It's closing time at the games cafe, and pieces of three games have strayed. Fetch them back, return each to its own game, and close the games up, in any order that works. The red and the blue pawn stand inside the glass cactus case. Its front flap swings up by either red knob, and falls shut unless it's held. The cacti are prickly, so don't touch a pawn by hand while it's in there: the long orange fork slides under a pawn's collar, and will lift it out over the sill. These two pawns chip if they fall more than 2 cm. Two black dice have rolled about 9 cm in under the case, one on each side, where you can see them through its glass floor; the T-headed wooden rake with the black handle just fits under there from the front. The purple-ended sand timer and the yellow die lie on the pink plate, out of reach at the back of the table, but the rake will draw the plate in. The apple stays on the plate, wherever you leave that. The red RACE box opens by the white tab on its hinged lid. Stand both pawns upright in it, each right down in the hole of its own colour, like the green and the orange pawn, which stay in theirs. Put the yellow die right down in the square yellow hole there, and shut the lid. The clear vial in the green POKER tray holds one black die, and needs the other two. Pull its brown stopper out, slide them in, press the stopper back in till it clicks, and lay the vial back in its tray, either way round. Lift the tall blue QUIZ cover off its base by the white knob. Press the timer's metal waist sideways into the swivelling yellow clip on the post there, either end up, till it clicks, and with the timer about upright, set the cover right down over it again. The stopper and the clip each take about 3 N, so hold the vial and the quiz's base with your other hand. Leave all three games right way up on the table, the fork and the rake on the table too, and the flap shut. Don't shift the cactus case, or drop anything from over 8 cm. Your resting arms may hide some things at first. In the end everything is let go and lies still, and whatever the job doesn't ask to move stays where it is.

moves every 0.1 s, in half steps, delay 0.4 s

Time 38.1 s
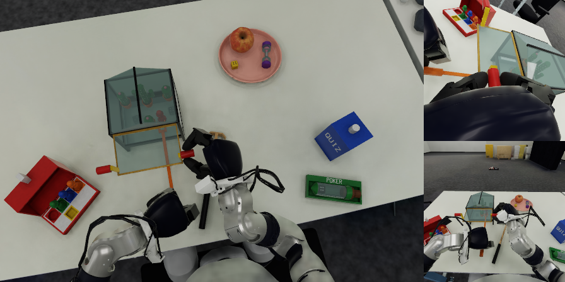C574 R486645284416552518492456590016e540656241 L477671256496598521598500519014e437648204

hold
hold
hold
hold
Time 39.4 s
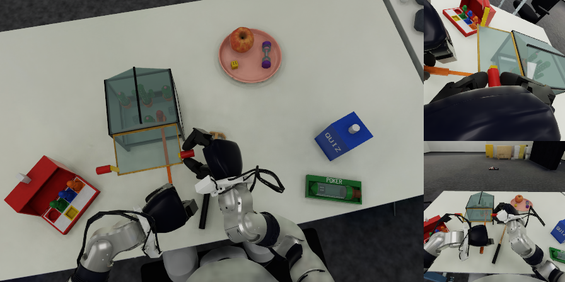C574 R486645284416552518492456590016e540656241 L476670259496597523598499518014e437647206

L495502521
L496486512
L496472505
L500460500
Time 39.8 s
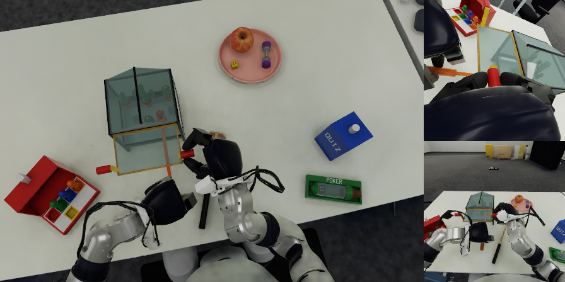C574 R486645284416552518492456590016e540656241 L475671263496597523598499518014e438647210

L500456500
L502460491
L503464480
L507476460
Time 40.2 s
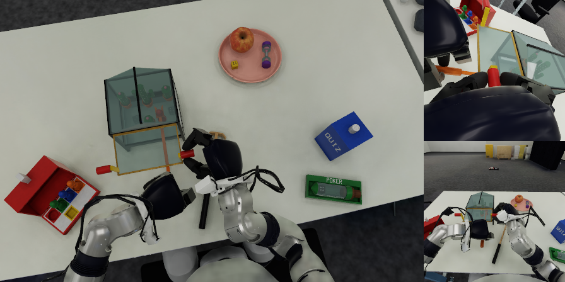C574 R486645284416552518492456590016e540656241 L475668265496597523598500518014e438645212

L509488447
L514492441
L514490441
L514492441
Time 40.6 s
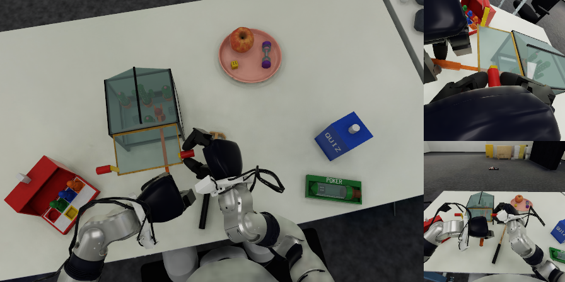C574 R486645284416552518492456590016e540656241 L475663262496597523598500518014e436643211

L511494441
L509494440
L506496438502496501490
L496496448502490501490
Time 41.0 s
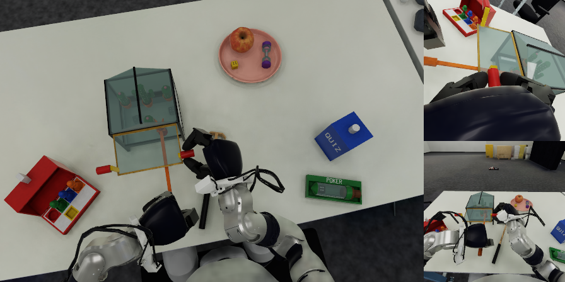C574 R486645284416552518492456590016e540656241 L477662251496597522598500518014e434644202

L487498461502486501490
L479500472503482502490
L477502473503482502490e522506439
L473502475503482502490e528510441
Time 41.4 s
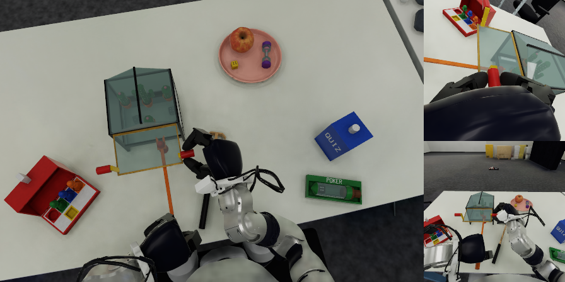C574 R486645284416552518492456590016e540656241 L479662240496598521598499520014e434643191

L471504476503480502490
L468508476502480504490
L469506477500480503490
L458508469500472503490
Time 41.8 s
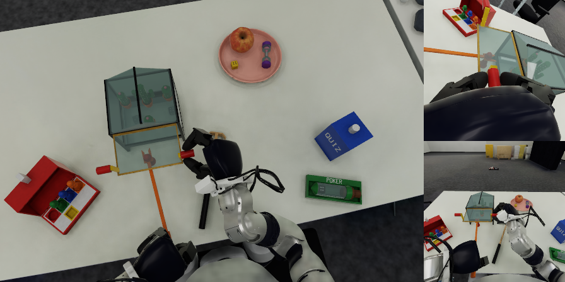C574 R486645284416552518492456590016e540656241 L476663234495598521595498530014e437642180

L448512459499464502490
L441514452499458504490
L440514451499460504490e580504445
L459510468498474503490e553508472
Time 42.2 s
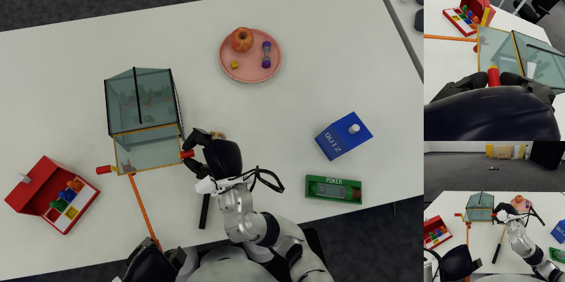C574 R486645284416552518492456590016e540656241 L470664230492597521590498543014e444643169

L464512468496478502490
L467514468494478501490
L464516464496474499490
L478510476496484499490
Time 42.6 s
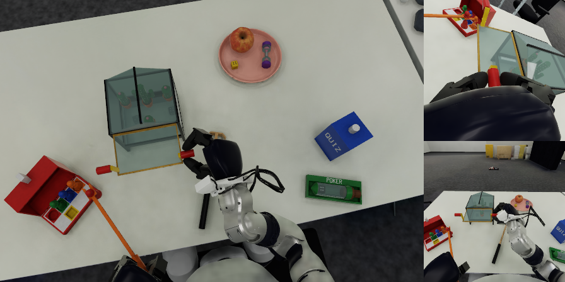C574 R486645284416552518492456590016e540656241 L460666222486597520577498564014e456643158

L482512484496488499490
L483514490494490498490
L483516490495490496490
L486516489495490496490e511514506
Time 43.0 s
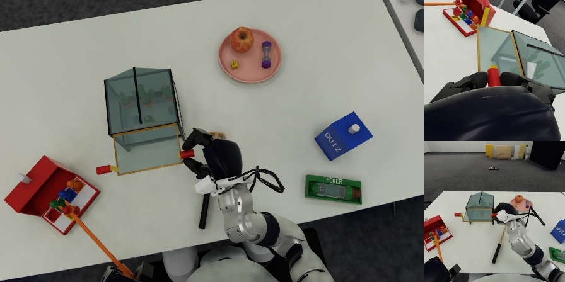C574 R486645284416552518492456590016e540656241 L454667218482597518567499574014e462645156

L487514491497492498490e511514506
L488514489494492498490
L487514488494492498490
L490514490496492499490
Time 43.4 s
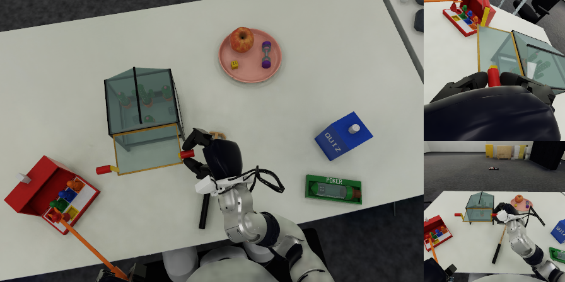C574 R486645284416552518492456590016e540656241 L451669218481597517562499578014e464646156

L494510491497494498490
L500506493
L502504491
L503504492
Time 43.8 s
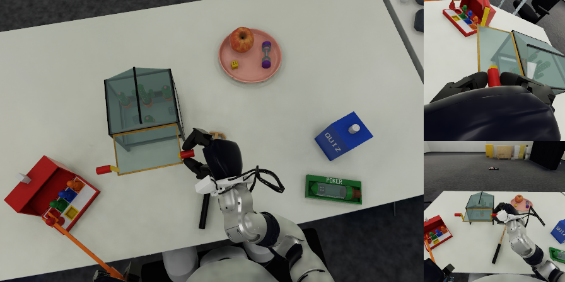C574 R486645284416552518492456590016e540656241 L448670217481597516559499581014e465648157

L503504492
L503504492
L504504495
L502502497
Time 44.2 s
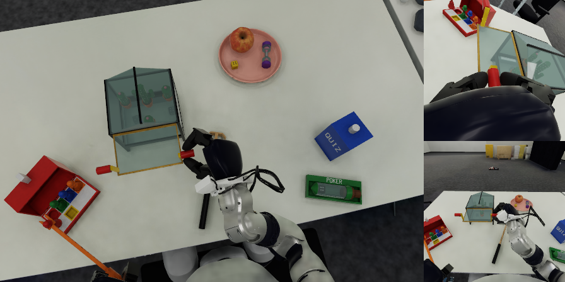C574 R486645284416552518492456590016e540656241 L447671217480597515557499582014e465648157

hold
hold
hold
hold
